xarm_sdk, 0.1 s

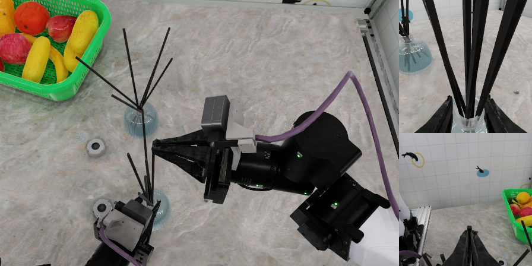R 194 -1 288, 18 98 -3, 98 -19 -5, 3. L 180 24 74, 85 -48 -21, -49 -87 0, 28. Camera 4 -5 708, 45 -9 -89, -3 -100 9
right.set_servo_cartesian([193.6, -1.0, 288.5, -124.9, -86.8, 24.2])
right.set_gripper_position(25)
left.set_servo_cartesian([180.4, 24.2, 74.3, -179.7, -78.1, -29.7])
left.set_gripper_position(261)

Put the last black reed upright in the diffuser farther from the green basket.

right.set_servo_cartesian([200.2, 2.3, 274.0, -135.9, -84.1, 35.1])
right.set_gripper_position(1)
left.set_gripper_position(167)
